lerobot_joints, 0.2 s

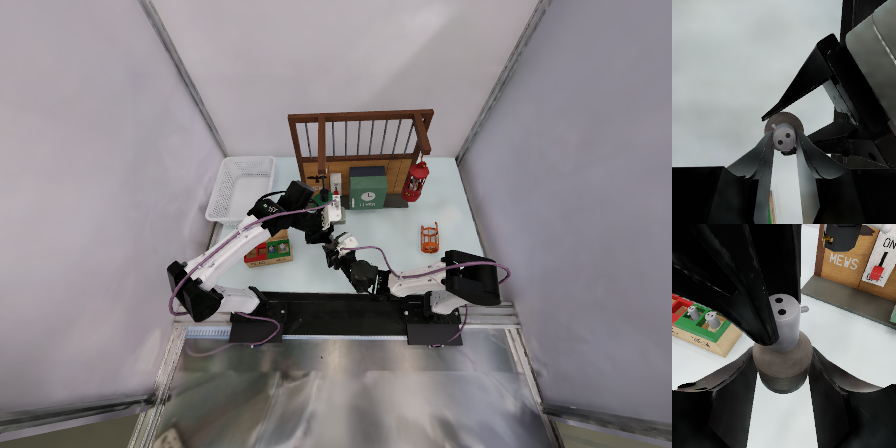R joints 79 85 31 52 45 2, 191 47 188, 83 56 -3, 56 -83 -2, 39. L joints -42 76 75 -52 31 34, 188 47 246, 5 -74 -67, -100 -7 1, 19. Camera -180 7 961, 50 2 -86, 1 -100 -2
{"right_j1.pos": 78.9, "right_j2.pos": 84.5, "right_j3.pos": 30.6, "right_j4.pos": 51.8, "right_j5.pos": 44.8, "right_j6.pos": 2.3, "right_grip.pos": 47, "left_j1.pos": -41.7, "left_j2.pos": 75.5, "left_j3.pos": 74.9, "left_j4.pos": -52.2, "left_j5.pos": 31.4, "left_j6.pos": 34.1, "left_grip.pos": 23}

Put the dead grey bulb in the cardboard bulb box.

{"right_j1.pos": 79.1, "right_j2.pos": 84.7, "right_j3.pos": 30.9, "right_j4.pos": 52.3, "right_j5.pos": 45.1, "right_j6.pos": 1.7, "right_grip.pos": 74, "left_j1.pos": -41.5, "left_j2.pos": 75.6, "left_j3.pos": 75.1, "left_j4.pos": -52.6, "left_j5.pos": 31.8, "left_j6.pos": 34.0, "left_grip.pos": 0}
